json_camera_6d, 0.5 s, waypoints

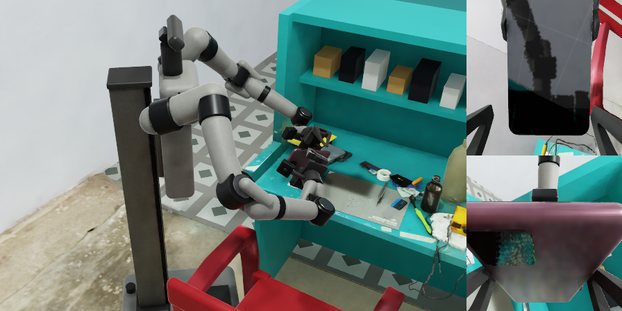R 225 16 1746, -10 -56 82, 45 -76 -47, 78. L 279 0 1809, 14 56 -82, -42 78 46, 90. Base. Camera 1248, 0 -83 -56
{"right": {"position": [0.225, 0.016, 1.746], "rotation": [-0.890, -0.321, -0.325, 0.446, -0.763, -0.468], "gripper": 0.078}, "left": {"position": [0.279, 0.000, 1.809], "rotation": [-0.894, -0.280, -0.349, -0.424, 0.781, 0.459], "gripper": 0.090}, "base": [0.000, 0.000, 0.000]}

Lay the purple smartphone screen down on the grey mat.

{"right": {"position": [0.250, 0.039, 1.765], "rotation": [-0.940, -0.260, -0.221, 0.322, -0.889, -0.326], "gripper": 0.037}, "left": {"position": [0.269, -0.036, 1.812], "rotation": [-0.905, -0.125, -0.407, -0.338, 0.793, 0.506], "gripper": 0.090}, "base": [0.000, 0.000, 0.000]}
